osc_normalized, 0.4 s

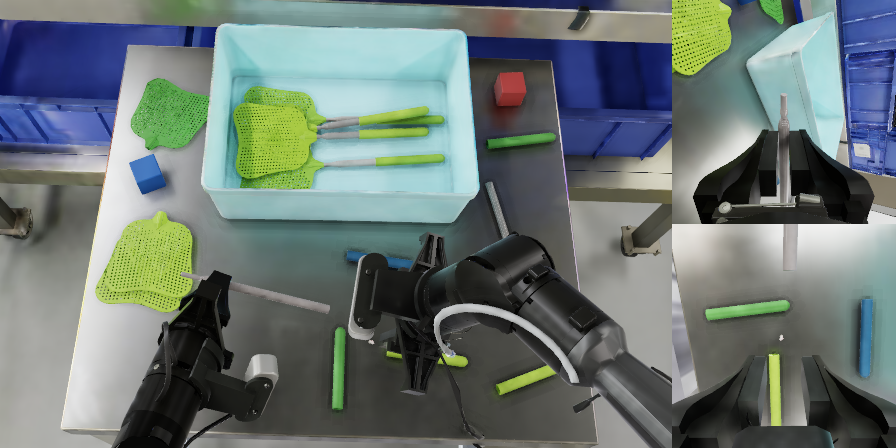R 239 -72 91, 10 30 -95, 99 -14 6, 25. L 263 115 124, 89 -18 -43, 38 -27 89, 8. Camera 16 9 842, 41 -2 -91, 2 -100 3

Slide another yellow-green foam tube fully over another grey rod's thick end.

[-0.037, -0.175, -0.119, -0.061, 0.043, 0.006, 0.38, 0.000, 0.000, 0.000, 0.000, 0.000, 0.000, 1.00]
